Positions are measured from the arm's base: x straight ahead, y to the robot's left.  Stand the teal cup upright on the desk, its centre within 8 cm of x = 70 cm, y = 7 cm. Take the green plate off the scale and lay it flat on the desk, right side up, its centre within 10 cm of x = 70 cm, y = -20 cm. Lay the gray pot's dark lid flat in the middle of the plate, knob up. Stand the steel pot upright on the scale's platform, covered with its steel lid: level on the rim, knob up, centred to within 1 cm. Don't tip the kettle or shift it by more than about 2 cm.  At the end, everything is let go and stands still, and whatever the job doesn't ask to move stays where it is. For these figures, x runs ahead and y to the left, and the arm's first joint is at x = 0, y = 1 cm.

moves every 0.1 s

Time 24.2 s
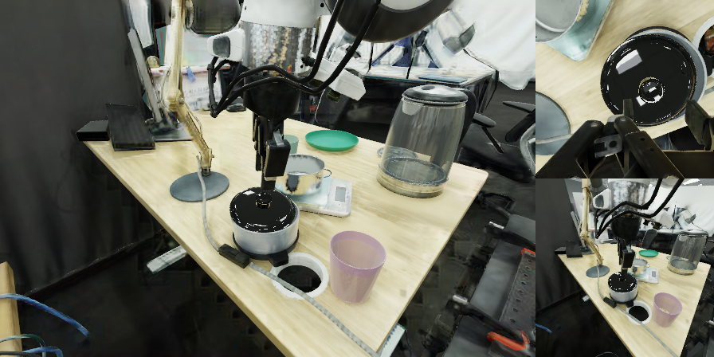C529 R498556346491599512521514403053e604432318

R498531506
R497523505
R499513502
R500511500
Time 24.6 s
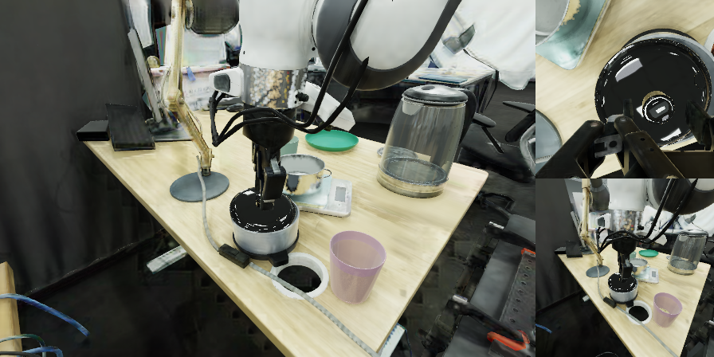C529 R497566348492599511521513403053e598435323

R500507501501500499460
R500502501501500499460
R499498500501500500460
R500499501500500500461
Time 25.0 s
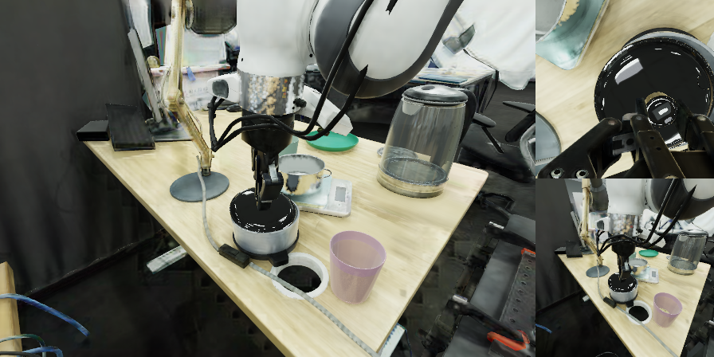C529 R497567348493599512522513403030e597436323

R501500501500500500470
R501500501500500500471
R501486501500500500471
R501473501
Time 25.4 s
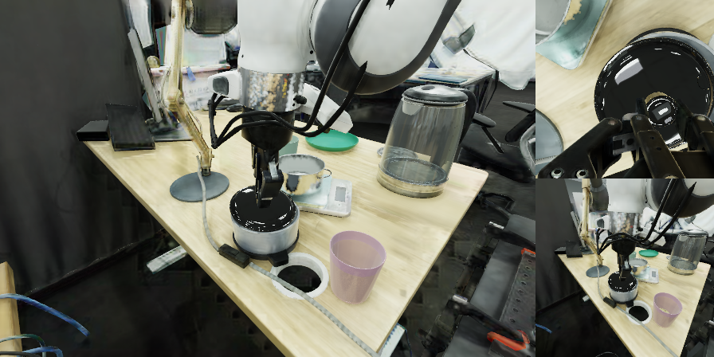C529 R497564348492599512521514403030e598435323

R501463499
R501465497
R500483499
R500496500
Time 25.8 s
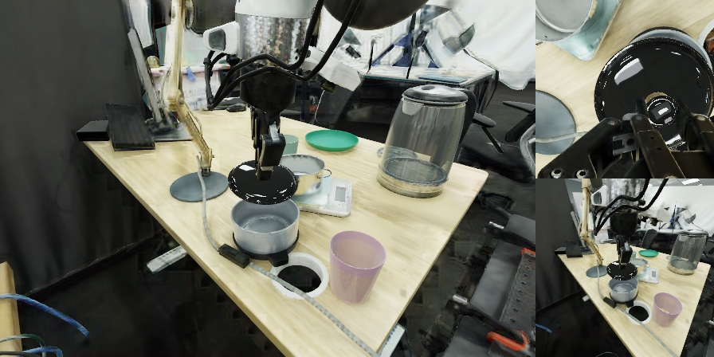C529 R497552348493599513521514403030e604431318

R500503499
hold
hold
hold
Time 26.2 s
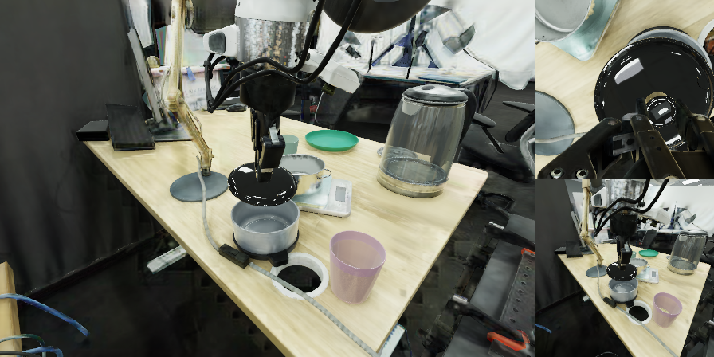C529 R497553348492599512522514403030e604431319

hold
hold
R506497515
R513495530499500499490
R521493547
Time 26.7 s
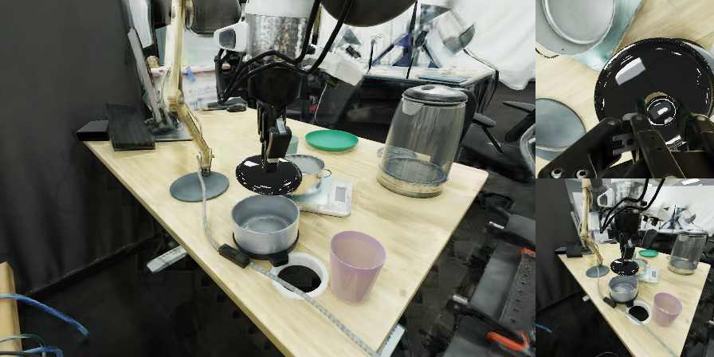C529 R501552357493599512522513403030e606431320

R522493551498500499490
R523494553
R523495554498499499490
R523498553
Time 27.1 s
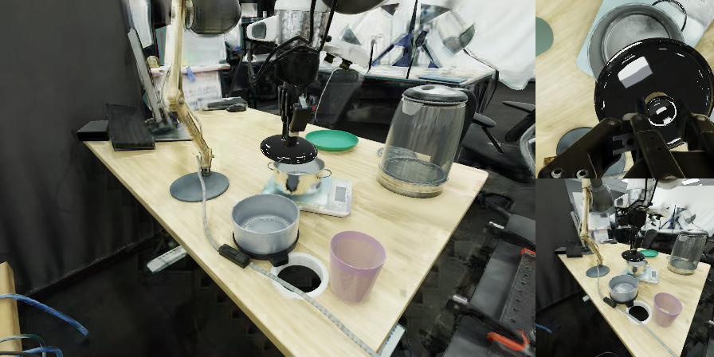C529 R511549380494599510522511403030e608431324

R522500553498500499490
R522503553498500499490
R523503553497500499490
R523505553
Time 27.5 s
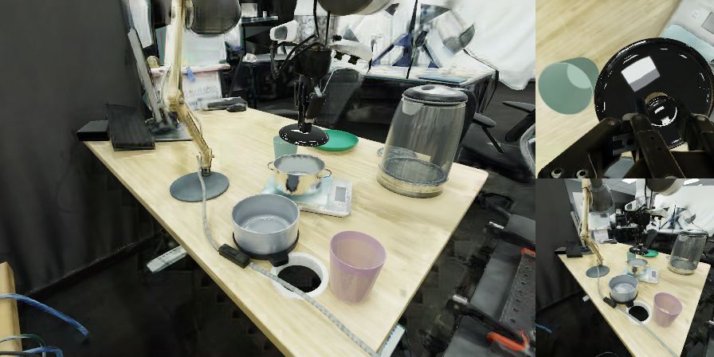C529 R521550403496600507522508403030e608433332

R523506553498500499490
R522508553
R522509553498499499490
R524510553
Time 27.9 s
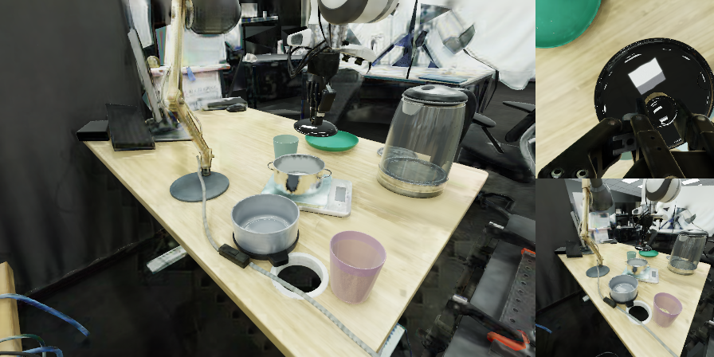C529 R532553426497600505522505403030e608439343

R524512553498500499490
R523514553498500498490
R523515552
R523518552499500498490
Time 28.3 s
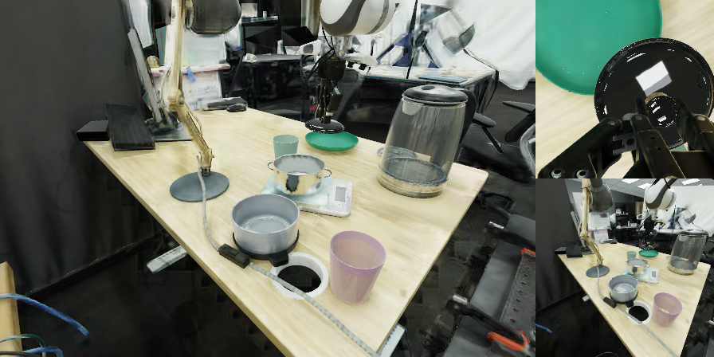C529 R542560448498600502522503402030e607448356

R525520551498500498490
R522523548
R520525544
R511528526
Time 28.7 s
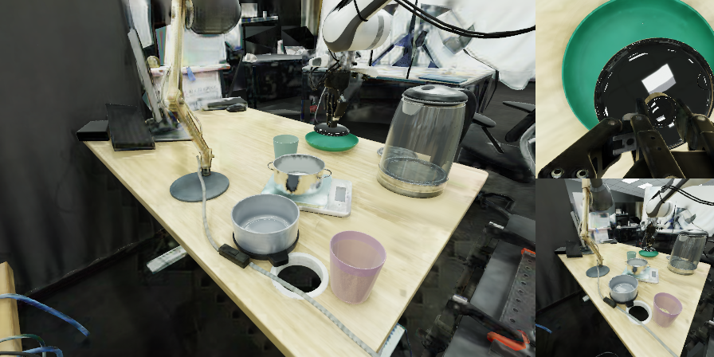C529 R552570466499600500522500402030e607460367

R504531512
R498525503
R500518502
R501512502
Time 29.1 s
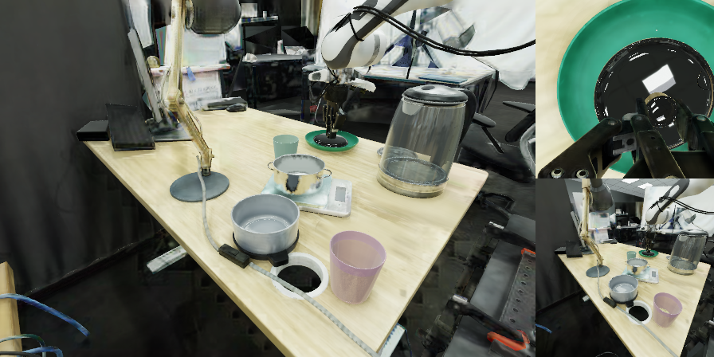C529 R552579468499600500522500403030e606466371

R500512501
R500508502
R500503502
R501501502500500499523
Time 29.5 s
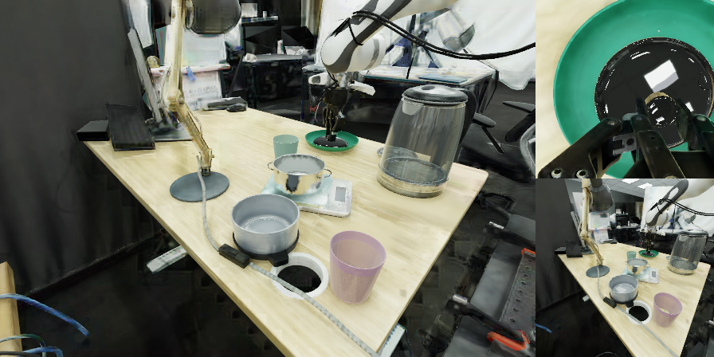C529 R552581468499600500522500403030e606467372

R500501501500500499523
R500501501500500499523
R500501500500500499514
R501501500500500499505
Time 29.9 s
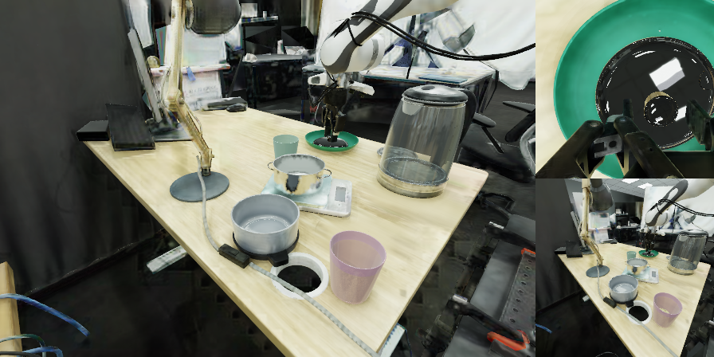C529 R552582468500600500522500403053e605468372

R501500501
hold
hold
hold
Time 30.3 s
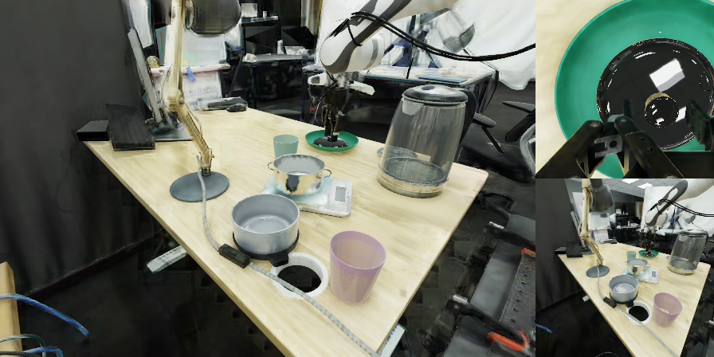C529 R552582468500600500522500403052e605467371

hold
R501484499
R503469498
R518462489499495501488
R532470481498489503488
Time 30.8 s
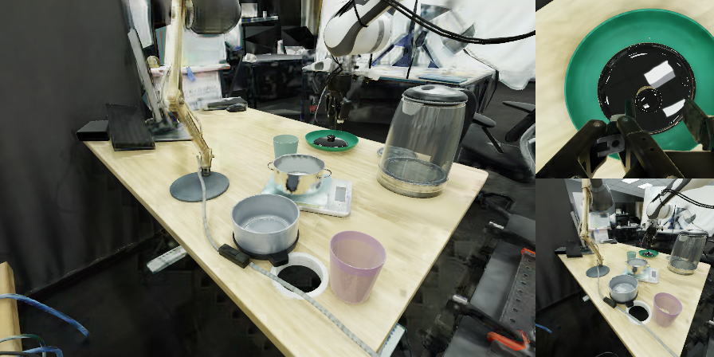C529 R557570466500600500528499404045e609460368

R545486474497486505491
R549491472498484506500
R549495469498485505500
R550496469498486505500
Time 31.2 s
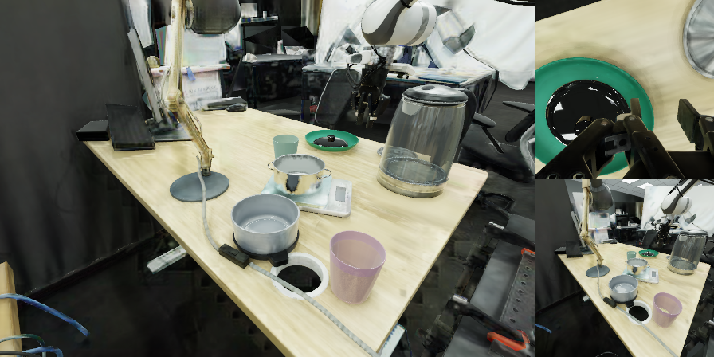C529 R578566455495600495548498413040e621447360

R549500470498485505500
R549502471499484505500
R542504474499487504500
R534504478499489504500
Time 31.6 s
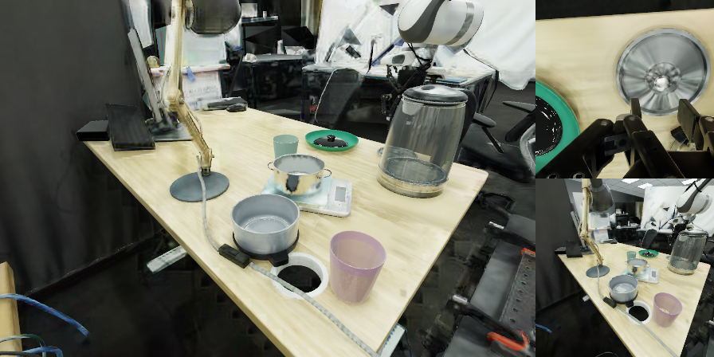C529 R598567445491599491566499425040e630439352

R514502489499494503500
R502500496
R495499500
R498500499
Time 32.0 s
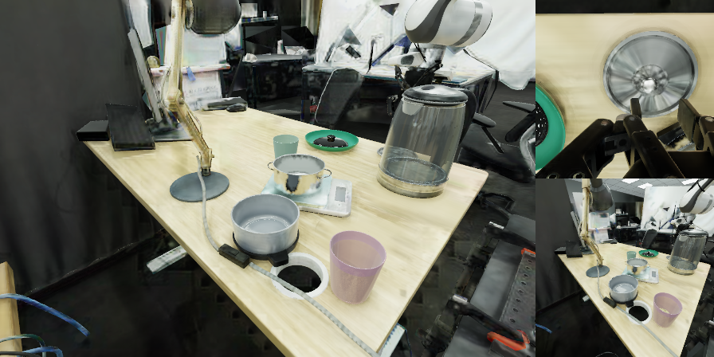C529 R600567443490599490568500427040e631439351

hold
hold
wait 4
R498517499
R495535498
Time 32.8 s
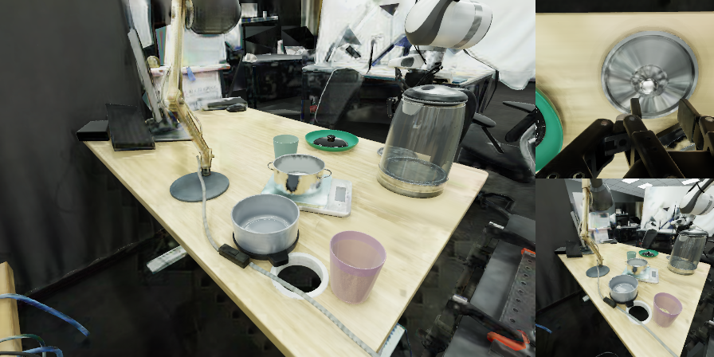C529 R600571442489599490568500427040e631440352

R495541499
R498531501
R501512502
R501506501
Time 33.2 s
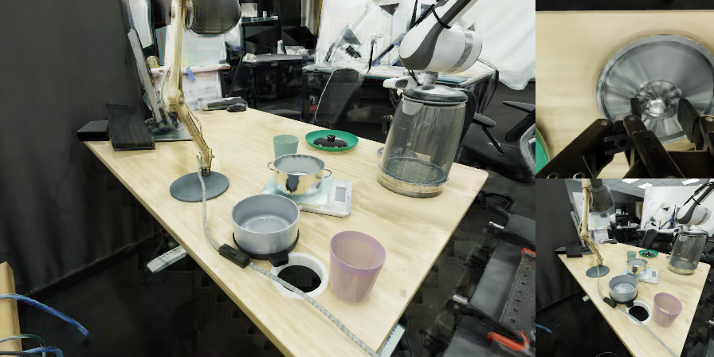C529 R599582442489599490568500427040e631444358

R501504501501500499460
R501502501501500499460
R501501501500500499464
R501501500500500499473
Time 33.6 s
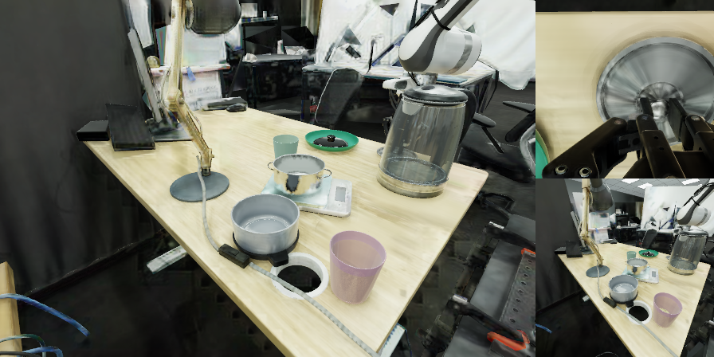C529 R599583442489599491568501427022e631444359

R501501500500500499479
R501501500500500499479
R501501500500500499479
hold
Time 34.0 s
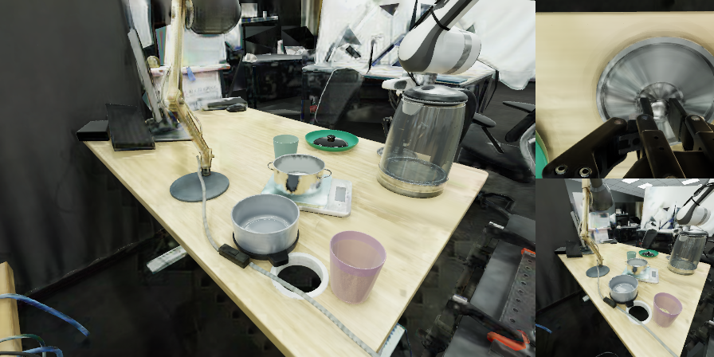C529 R599583442490599491568500427022e631444358

R501488500
R501476500
R500465500
R498465499
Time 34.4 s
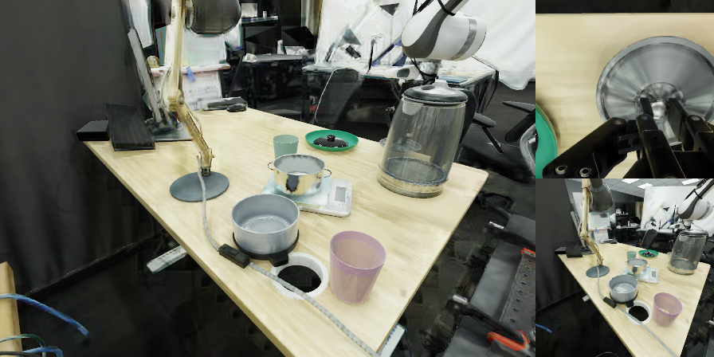C529 R600573442491599491568500427022e631441354

R498482499
R498495500
R498501500
R498499501
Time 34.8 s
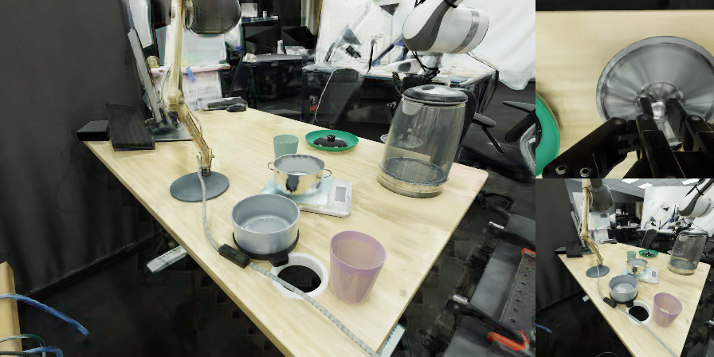C529 R600571442491599490568499427022e631440353

R498497501
R498497500
R499498500
hold
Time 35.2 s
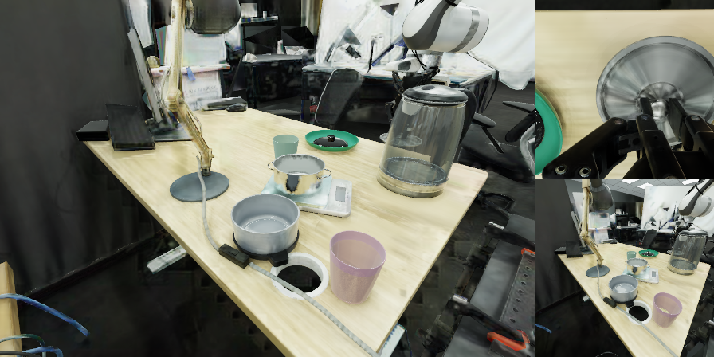C529 R599571442490599491568500427022e631439352

hold
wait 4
R482494503
R465489507
R445483509
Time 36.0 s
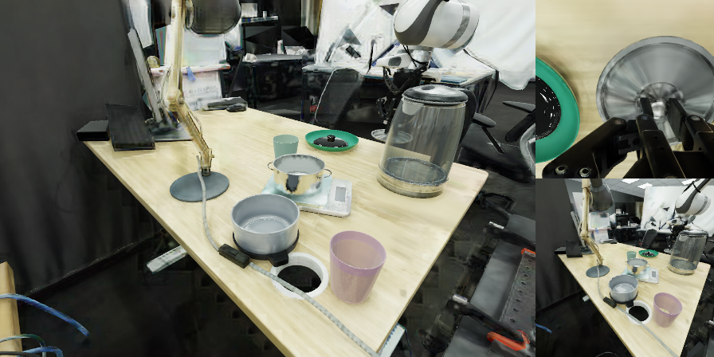C529 R589567443489599491568501427022e628440353

R441483509
R441483504
R441484498
R442485487
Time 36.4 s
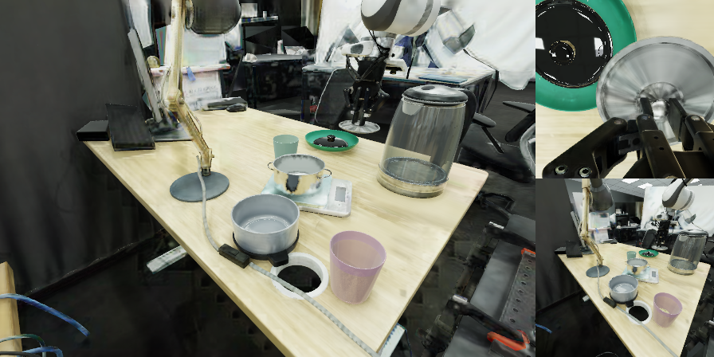C529 R563560443489599490568500427022e621442354

R443486480
R449488469
R454489463
R458492456
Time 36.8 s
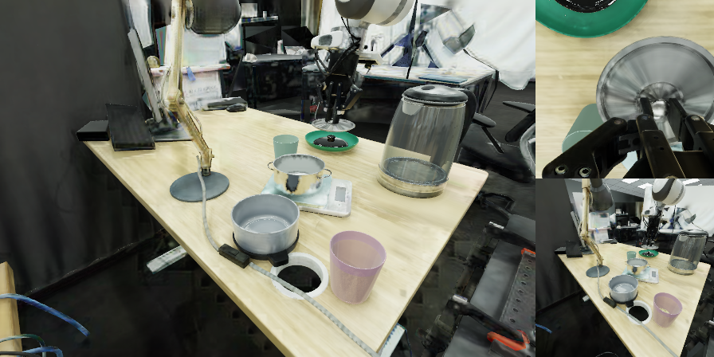C529 R541554428490599490569500427022e615440349

R458494454
R461497451
R464499450
R469502447
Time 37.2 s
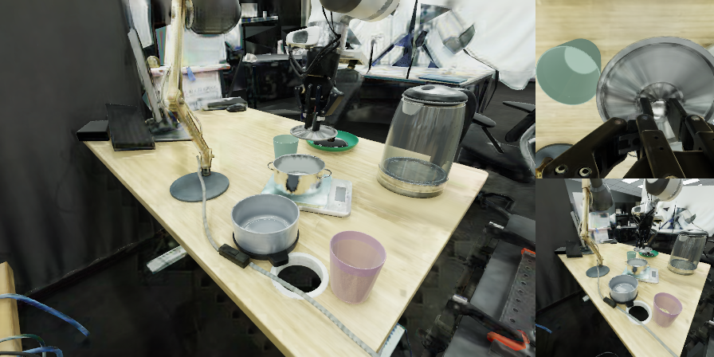C529 R524553406490599490569499427022e611436341

R472505444
R477508449
R480510456
R490516478
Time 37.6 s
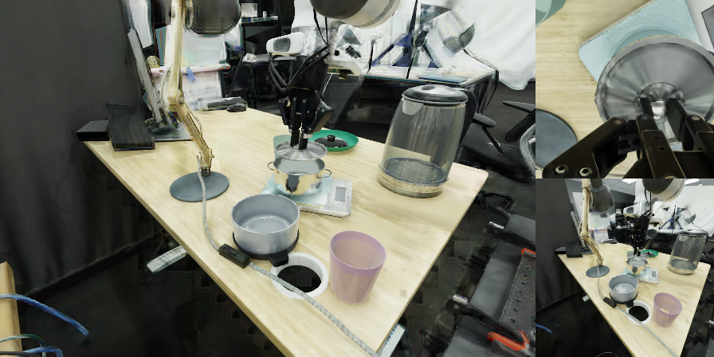C529 R515556385490599490569500427022e609434335

R497520494
R501519504
R499515503
R498506501
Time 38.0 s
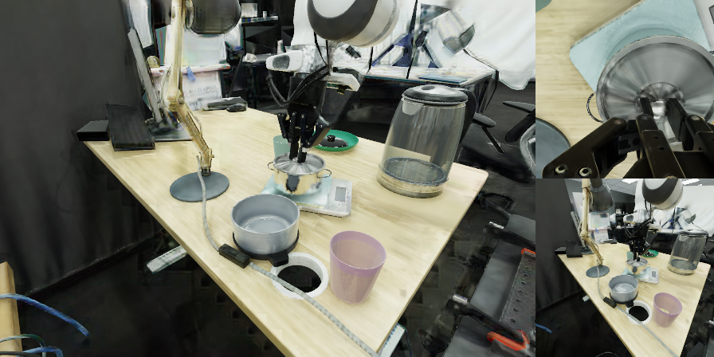C529 R515563385490599490568500427022e607436337

R499502501
R499501501500501500515
R499501501500501500515
R499501501500500500515
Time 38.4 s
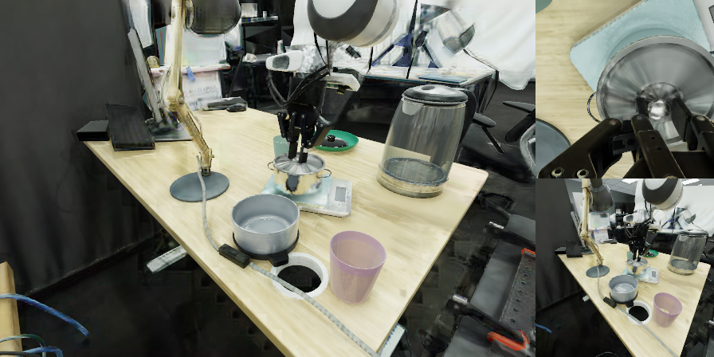C529 R515563385490599490568500427033e607436337

R499501500500500500507
hold
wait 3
R501487500
R501475499
